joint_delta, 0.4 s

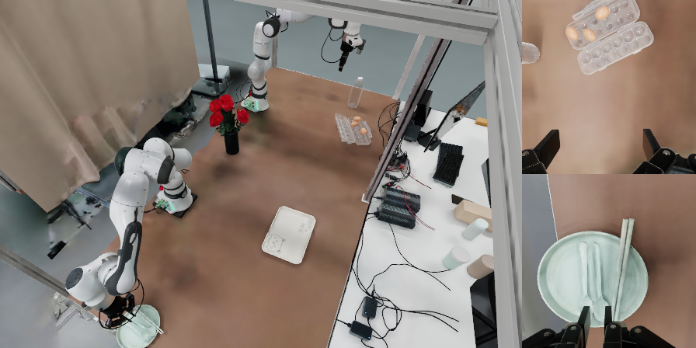R joints -44 32 -33 -108 43 131 79, 224 -1132 115, 25 0 -97, 1 100 1, 20. L joints 2 5 -3 -83 2 86 -3, 572 537 488, -2 2 -100, 5 -100 -2, 88. Camera 842 -1157 1378, -29 58 -76, 90 44 0

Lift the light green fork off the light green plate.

R446583531575543502474501
